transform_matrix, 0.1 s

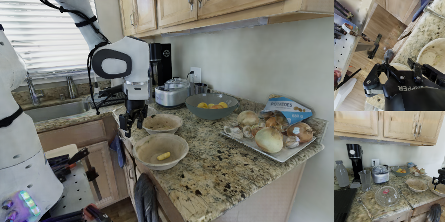R 334 94 92, -9 15 -98, 89 46 -1, 70. Camera 118 -486 410, 51 78 -37, 83 -56 -5
matrix: -0.455 0.886 -0.087 0.334 0.873 0.463 0.150 0.094 0.173 -0.008 -0.985 0.092; gripper: 0.070

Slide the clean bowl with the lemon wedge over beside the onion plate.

matrix: -0.471 0.880 -0.070 0.331 0.871 0.476 0.124 0.086 0.143 -0.003 -0.990 0.092
